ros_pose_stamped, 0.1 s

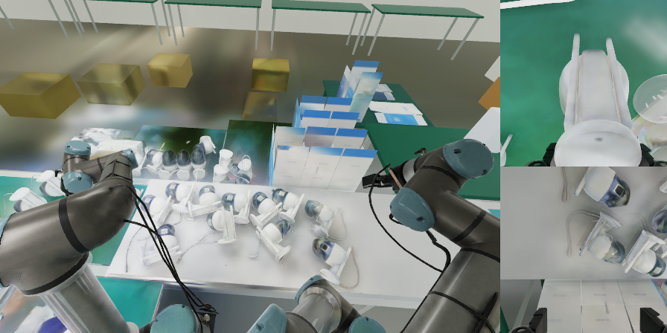R 378 -319 544, 49 2 -87, -1 100 1, 87. L 376 820 280, -28 41 -87, -82 -57 0, 72. Camera -103 70 1098, 69 3 -72, 6 -100 3
right_pose: {position: {x: 0.3782, y: -0.3185, z: 0.5439}, orientation: {x: -0.002, y: 0.968, z: 0.008, w: 0.252}}
right_gripper: {position: 0.0875}
left_pose: {position: {x: 0.3765, y: 0.8198, z: 0.2804}, orientation: {x: -0.856, y: 0.449, z: 0.227, w: 0.119}}
left_gripper: {position: 0.0719}

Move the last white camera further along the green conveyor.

left_pose: {position: {x: 0.3845, y: 0.9420, z: 0.2765}, orientation: {x: -0.858, y: 0.446, z: 0.225, w: 0.120}}
left_gripper: {position: 0.0318}
